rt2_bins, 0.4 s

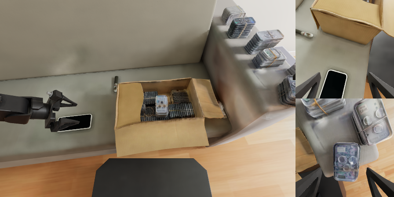R 469 -476 331, 28 -8 -96, -27 -96 0, 79. L 433 316 157, 24 -67 -71, -93 -37 4, 82. Base. Camera 216 24 644, 51 0 -86, 0 -100 0

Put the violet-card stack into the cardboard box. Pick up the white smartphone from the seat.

0 128 128 128 128 128 128 50 130 174 124 129 124 108 0 128 128 128
